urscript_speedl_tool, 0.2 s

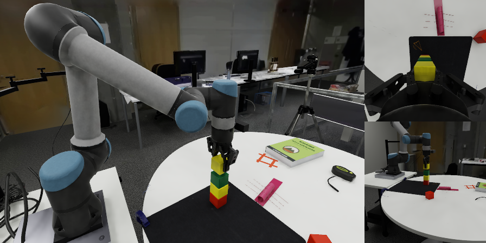R 129 396 546, 0 100 0, 53 0 -85, 46. Camera 588, -1 38 93, 100 3 0

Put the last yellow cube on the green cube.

speedl(in_tool([0.000, -0.003, 0.035, 0.01, 0.00, -0.01]), a=5)
rq_move(237)
